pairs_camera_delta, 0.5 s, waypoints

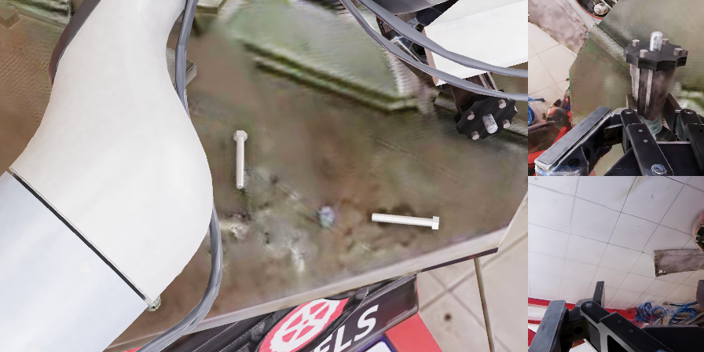R 592 513 755, 25 17 95, -85 -43 30, 88. L 159 -88 1016, 10 46 88, -96 27 -4, 31. Camera 810, 1 -59 -81

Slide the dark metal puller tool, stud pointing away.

L: position x=-9 y=+1 z=-16 rotation rx=-1.2 ry=+16.7 rz=+21.1 grip=-31
